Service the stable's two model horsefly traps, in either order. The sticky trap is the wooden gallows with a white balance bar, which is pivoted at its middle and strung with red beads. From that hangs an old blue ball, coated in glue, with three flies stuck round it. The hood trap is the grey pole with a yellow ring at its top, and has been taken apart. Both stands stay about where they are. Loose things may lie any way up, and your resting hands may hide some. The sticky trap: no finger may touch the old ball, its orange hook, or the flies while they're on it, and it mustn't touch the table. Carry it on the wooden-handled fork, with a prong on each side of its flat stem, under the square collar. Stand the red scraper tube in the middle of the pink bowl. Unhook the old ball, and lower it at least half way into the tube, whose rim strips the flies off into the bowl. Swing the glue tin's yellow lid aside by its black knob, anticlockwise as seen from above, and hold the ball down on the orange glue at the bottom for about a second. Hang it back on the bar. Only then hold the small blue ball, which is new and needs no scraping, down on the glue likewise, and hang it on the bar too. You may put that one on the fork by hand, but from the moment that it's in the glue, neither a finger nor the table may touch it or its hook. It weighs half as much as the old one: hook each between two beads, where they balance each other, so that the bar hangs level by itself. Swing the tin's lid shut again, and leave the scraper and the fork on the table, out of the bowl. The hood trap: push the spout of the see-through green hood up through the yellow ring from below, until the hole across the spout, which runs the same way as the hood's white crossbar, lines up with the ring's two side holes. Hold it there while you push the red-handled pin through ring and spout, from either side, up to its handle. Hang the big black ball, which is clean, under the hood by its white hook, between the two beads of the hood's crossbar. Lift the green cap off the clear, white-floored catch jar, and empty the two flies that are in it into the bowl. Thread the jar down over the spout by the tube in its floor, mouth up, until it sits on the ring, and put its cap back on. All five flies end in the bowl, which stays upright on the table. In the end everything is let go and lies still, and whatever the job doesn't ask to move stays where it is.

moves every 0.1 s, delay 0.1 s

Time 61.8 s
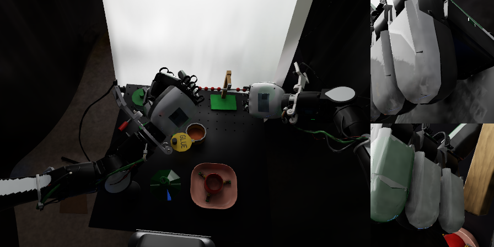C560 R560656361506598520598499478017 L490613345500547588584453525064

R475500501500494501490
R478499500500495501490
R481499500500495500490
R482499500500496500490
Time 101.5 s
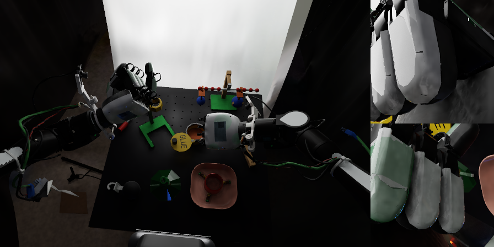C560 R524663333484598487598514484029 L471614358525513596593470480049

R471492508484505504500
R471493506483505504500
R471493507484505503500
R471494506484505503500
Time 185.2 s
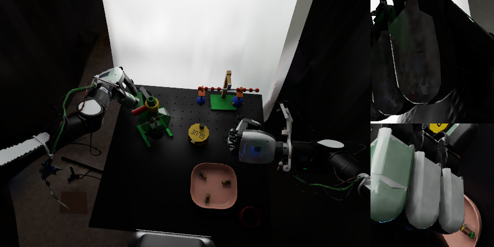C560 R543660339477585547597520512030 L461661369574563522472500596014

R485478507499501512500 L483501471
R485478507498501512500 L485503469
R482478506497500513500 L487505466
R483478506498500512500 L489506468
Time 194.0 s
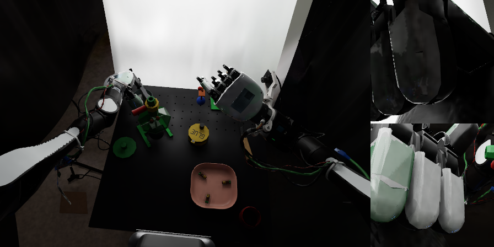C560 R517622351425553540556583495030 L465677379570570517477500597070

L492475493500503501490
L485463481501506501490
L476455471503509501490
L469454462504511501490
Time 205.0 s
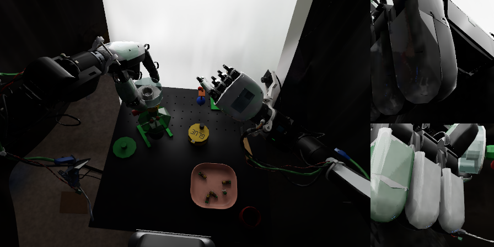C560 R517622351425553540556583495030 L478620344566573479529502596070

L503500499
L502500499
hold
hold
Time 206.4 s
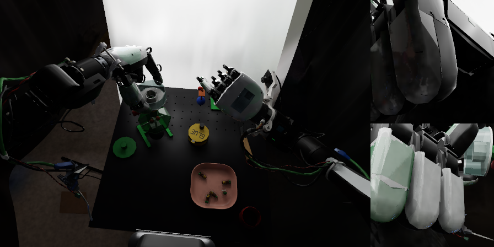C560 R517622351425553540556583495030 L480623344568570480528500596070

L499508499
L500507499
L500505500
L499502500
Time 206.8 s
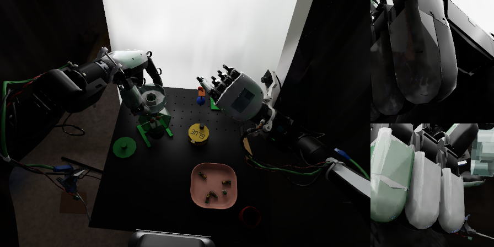C560 R517622351425553540556583495030 L480626344568571480528501596070

hold
hold
hold
L499500500500500500528
L499500500500500500528
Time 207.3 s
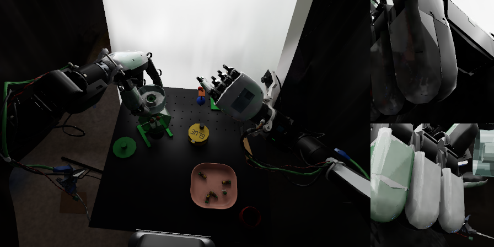C560 R517622351425553540556583495030 L480626344568571480528501596070

L500500500500500500523
L500500500500500500514
L500501500500500500509
L500501500500500500507
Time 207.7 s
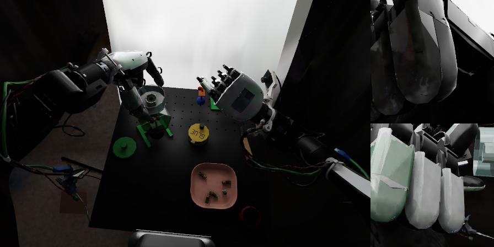C560 R517622351425553540556583495030 L480626344568570480528501596088

L499501500500500501505
L499500500500500500505
hold
L491494503
L483488505
L474482509500498500500
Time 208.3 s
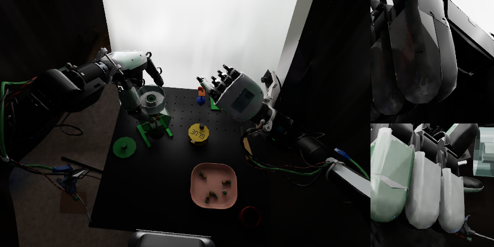C560 R516622351425553540556583495030 L478624344567571478530500595089

L469481510501497501500
L467491505501493504496
L468501499501491507500
L472516491500490511490
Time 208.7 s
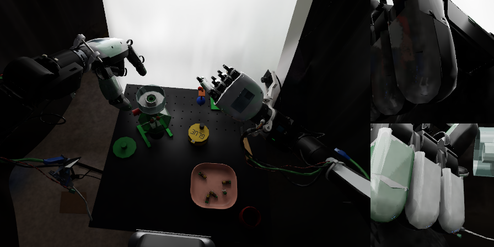C560 R516622351425553540556583495030 L466620347564576486522500597089

L478526486499489512492
L487521488499494509494
L491525488498494507489
L491531490499490507490
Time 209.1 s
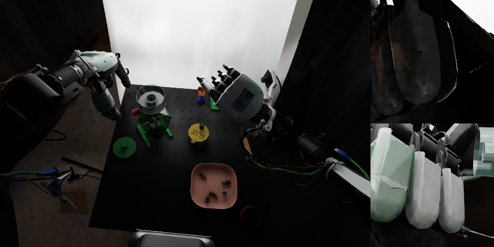C560 R516622351425553540556583495030 L460628344557582492510502599081

L494527490498494507493
L494530488497494506489
L493533491499491504490
L495528490498495504493
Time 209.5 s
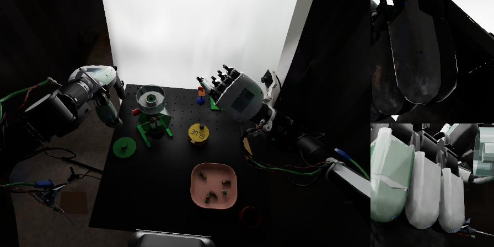C560 R516622351425553540556583495030 L457637342553585499497503600069

L493529488498494504489
L492532490500490503491
L494527489499494503494
L493527489499495503490
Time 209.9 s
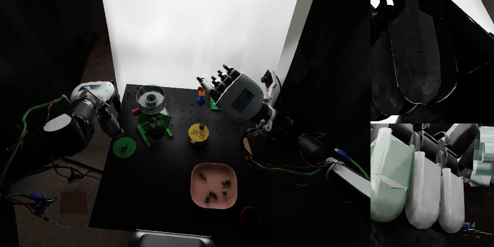C560 R516622351425553540556583495030 L453650338549587504483504599057

L494526492501494501491
L493528489500494502494
L496518491499497502500
L497514493499498502490
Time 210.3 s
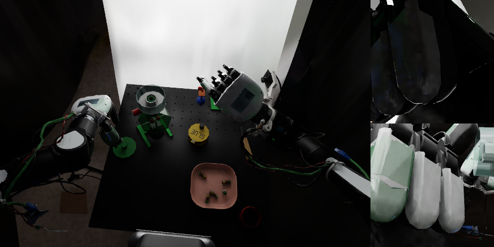C560 R516622351425553540556583495030 L451658335549587510476502597049

L498513495500497500490
L497514495500497501493
L497513495
L499510496501499501500
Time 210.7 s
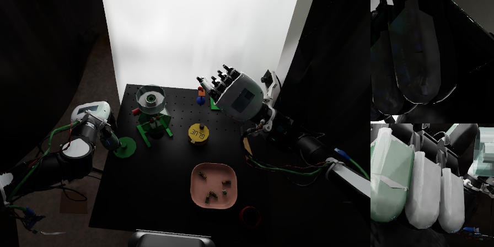C560 R516622351425553540556583495031 L450661335549586513472501596040

L499509496501498500500
L499509496
L499509496500499500500
L499507497
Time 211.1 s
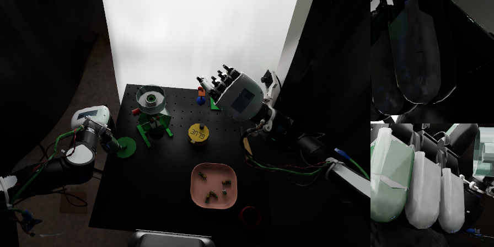C560 R516622351425553540556583495031 L450664334549586515470500595040

L499505497
L500503498
hold
hold
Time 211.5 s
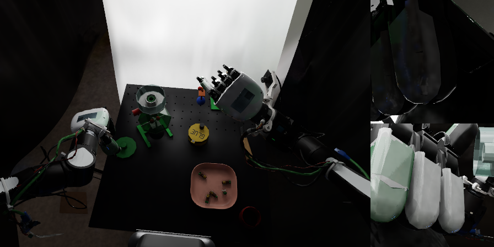C560 R516622351425553540556583495031 L449666333548586516469500595040

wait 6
L504506501
L507512502
L509516502
L508515502
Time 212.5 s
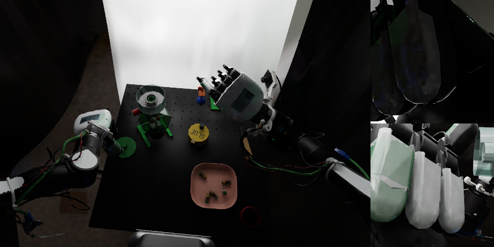C560 R516622351425553540556583495031 L451669334549586516469500595040

L507513502
L505511502
L503507501
L503506501
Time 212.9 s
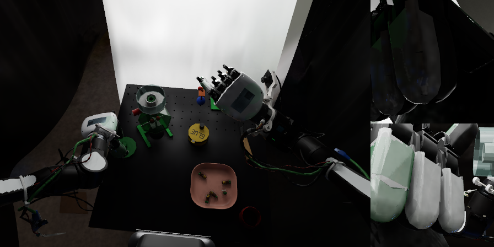C560 R516622351425553540556583495031 L453673334549586515470500595040

L503506502
L503507502
L504507502
L502505501
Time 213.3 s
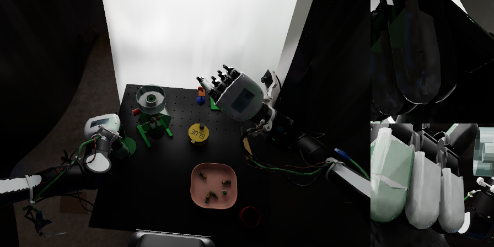C560 R516622351425553540556583495031 L454675334549586515470500595040

L501502501500500501462
L499501501500500501462
L499500501500499500477
L499500501500499500489
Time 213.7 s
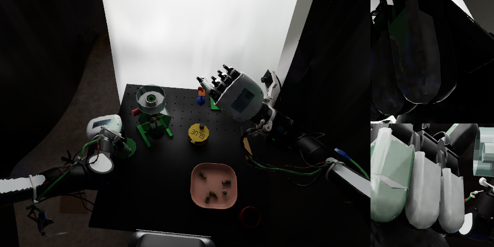C560 R516622351425553540556583495031 L455676334549586515470500595014

L499500502500500500489
L499500501500500500489
hold
hold
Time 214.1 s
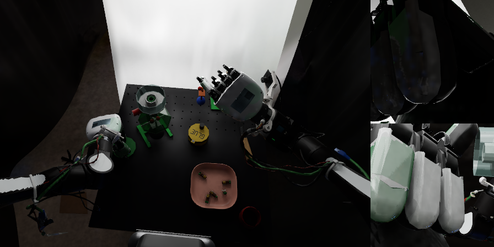C560 R516622351425553540556583495031 L455676335548586516470500595014

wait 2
L499486500
L499472501500502501490
L498455502501503500490
L497443504503503499490
L495438504504504499490
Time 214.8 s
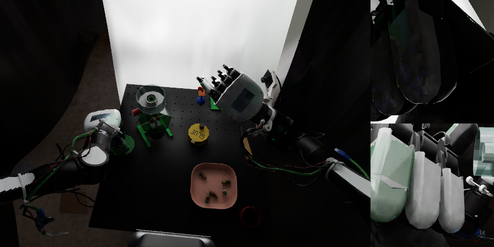C560 R516622351425553540556583495031 L455666334546588511474502597014

L494436503504504498490
L494436502505504497490
L494437501506504496490
L498438502505505495490
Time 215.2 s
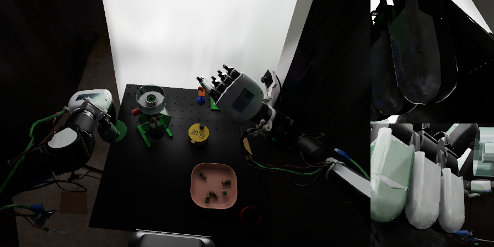C560 R516622351425553540556583495031 L453641333546588510483498599014

L501439503505505495490
L512441508505507494490
L522443510504509494490
L531457513502509495490
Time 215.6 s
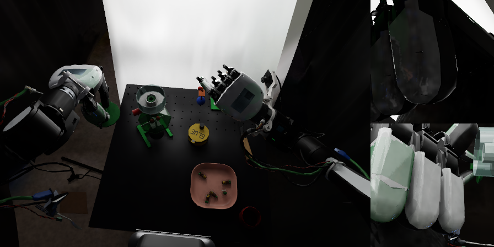C560 R516622351425553540556583495031 L454623334549587508492496600014

L536469515501509497490
L536479512500509499490
L535488512499508500490
L533495511499507501490
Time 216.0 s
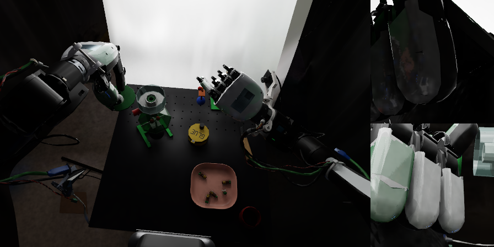C560 R516622351425553540556583495031 L465613338553585502503497600014

L529500510499506502490
L524502507499506502490
L519501506499505501490
L514502504500503500490
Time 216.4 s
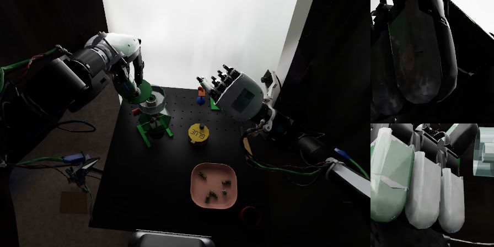C560 R516622351425553540556583495031 L475612342552586496511498599014

L511504503500502501490
L509505502
L508504503500502501490
L507504503
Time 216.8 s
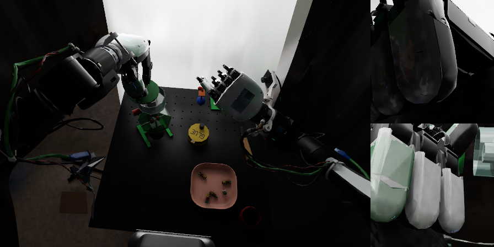C560 R516622351425553540556583495031 L478614342551586495513499599014

L507504503499502500490
L506504502
L504501502
hold
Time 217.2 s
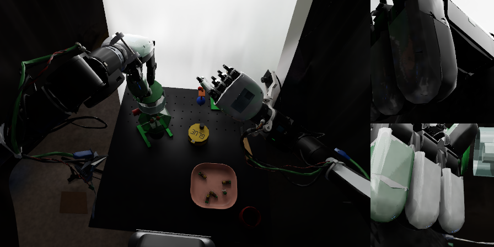C560 R516622351425553540556583495031 L480615343550586493514499599014

hold
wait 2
L502503500501501500490
L503506500
L502506500501501501490
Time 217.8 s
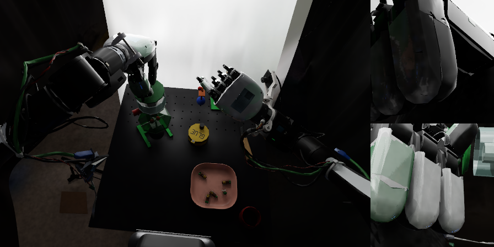C560 R516622351425553540556583495031 L481616344551586493515499599014

L501506499
L500506499
L500507499
L499506500
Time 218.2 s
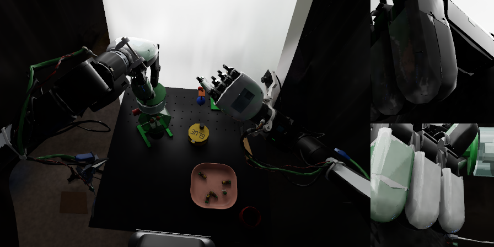C560 R516622351425553540556583495031 L482618344550586493516498599014

L498504500
L498502500
hold
hold
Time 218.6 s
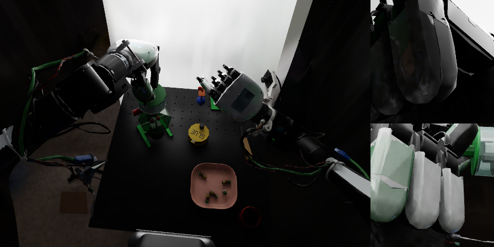C560 R516622351425553540556583495031 L482619344550587493516498599014

hold
L500500499500499500528
L500500499500499500528
L500500500500500500521
L500500500500500500513
L499500500500500500509
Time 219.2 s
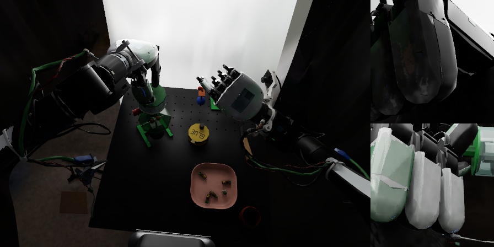C560 R516622351425553540556583495031 L482619344550587494516498599030

L500500500500500500507
L500500500500500500506
L500500500500500500505
hold
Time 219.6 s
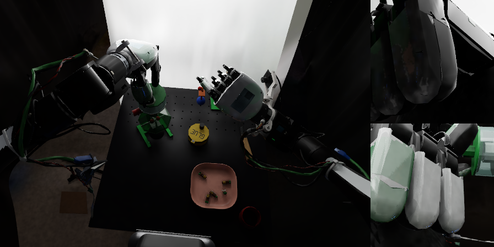C560 R516622351425553540556583495031 L482619344550586494516498599033

R515498501 L496494501
R529496502 L492487501
R531495504 L492486502
R538494506502503499500 L488486502
R540493505 L485487500
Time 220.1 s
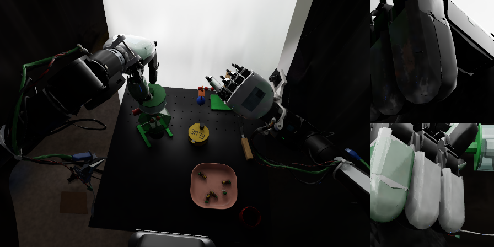C560 R523621351424552538555584495031 L480615343549587493517498598033

R543493504 L483485500
R545493505 L477488497
R544493505 L473492494
R540494505 L472495492
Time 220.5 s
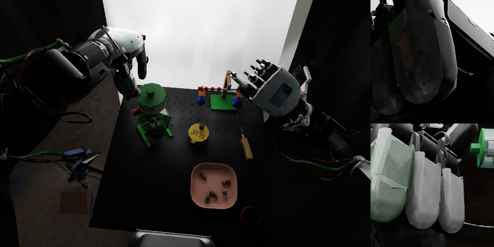C560 R539619352423552538554584495031 L472611342549587493517498598033

R529496504 L479497494
R515498502 L481498495
R506499500 L482499494
L483499494
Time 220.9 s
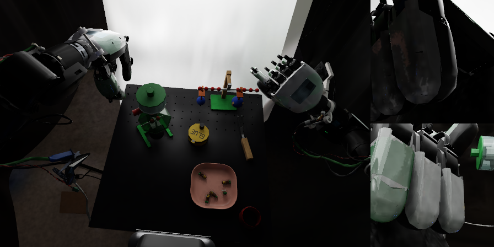C560 R547617353425552541555583495031 L465610340549587494517498599033

L485499495
L489499496
L491499497
L492500497
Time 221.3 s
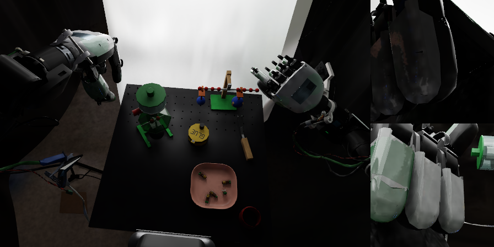C560 R547617353425552541555583495031 L460609339550587494516498599033

L492500497
L492499497
L493499498
L496499499
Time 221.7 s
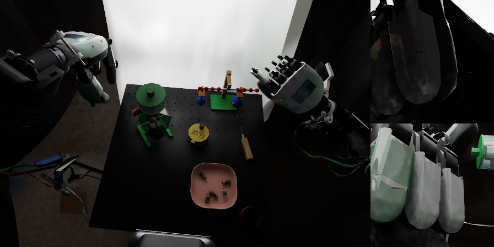C560 R547617353425552541555583495031 L458609338550587494516498599033

hold
hold
hold
hold
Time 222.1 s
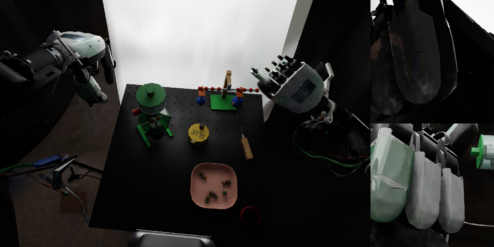C560 R547617353425552540555583495031 L457609338550586494516498599033

hold
hold
hold
hold
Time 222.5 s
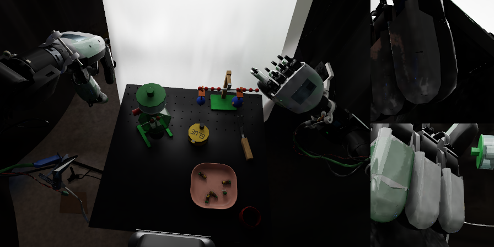C560 R547617353425552540555583495031 L457609338550586494516498599033

hold
hold
hold
hold
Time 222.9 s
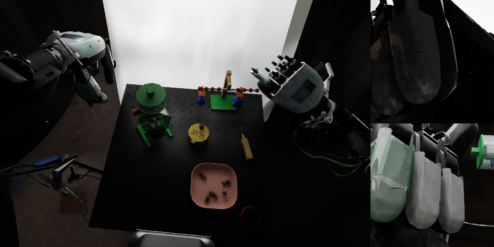C560 R547617353425552540555583495031 L457609338550586494516498599033

hold
hold
hold
hold
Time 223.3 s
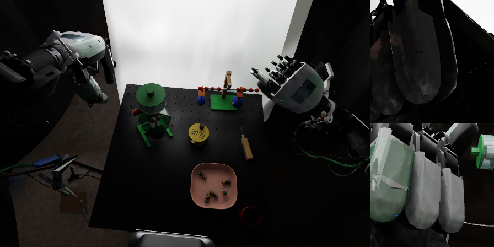C560 R547617353425552540555583495031 L457609338550586494516498599033

done
